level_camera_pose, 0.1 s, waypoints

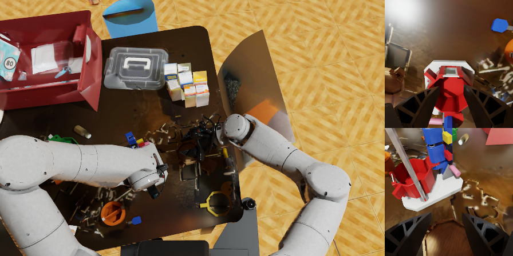R -42 1090 374, -76 65 1, 5 4 100, 43. L -166 1059 244, -5 99 13, -88 2 -47, 43. Camera 1194, -1 92 38, 100 1 0
R489772343424565501505504600043 L458765311495599513412502453043

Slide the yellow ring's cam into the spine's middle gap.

R491772345424565503507504600043 L460766310495599513411502453043
